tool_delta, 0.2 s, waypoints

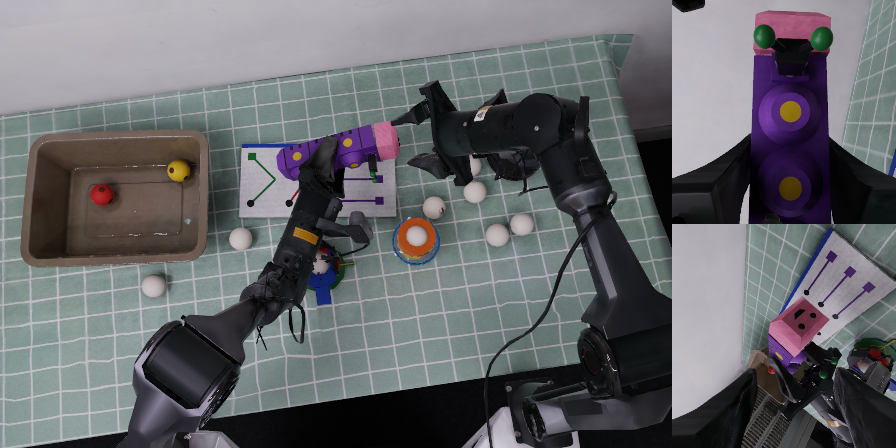R 104 757 298, -61 77 20, 40 52 -75, 55. L -4 843 311, 34 1 94, 24 97 -10, 49. Camera 1002, 0 97 23, 100 0 0

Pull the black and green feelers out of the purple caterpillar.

R475497508499496475501 L484500481499493477489
